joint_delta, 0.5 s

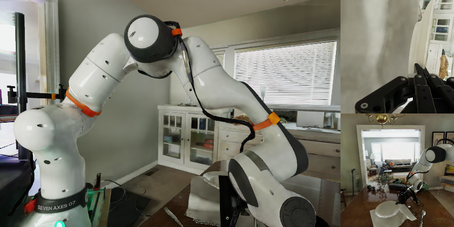R joints -12 37 -13 -114 79 101 -61, 575 -17 67, 28 88 -39, 14 37 92, 3. Camera 173 -535 410, 26 96 -8, 97 -26 2

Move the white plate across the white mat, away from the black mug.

R522492510473502546476497
